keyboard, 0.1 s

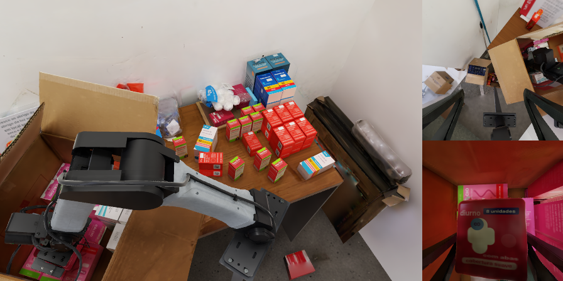R -390 724 184, -45 89 6, 24 6 97, 98. L -398 340 -88, -38 89 23, 51 0 86, 98. Camera 831, -1 81 58, 100 1 0

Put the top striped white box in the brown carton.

R> d2 r12
